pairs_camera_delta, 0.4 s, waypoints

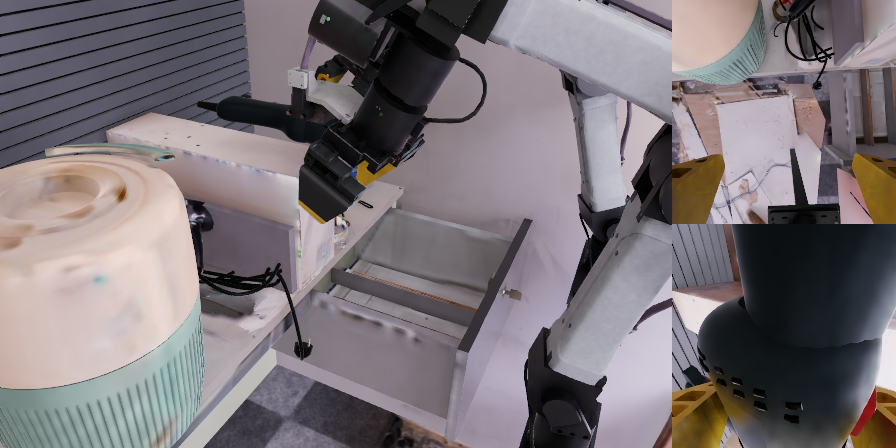R 9 -176 884, -53 60 60, 71 70 -6, 75. L 8 -35 603, -39 65 65, 51 -43 74, 94. Camera 591, 0 -86 -51

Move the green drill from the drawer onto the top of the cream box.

R: position x=-46 y=+1 z=+7 rotation rx=+0.8 ry=+2.2 rz=+2.9 grip=-41 | L: position x=+0 y=+0 z=+0
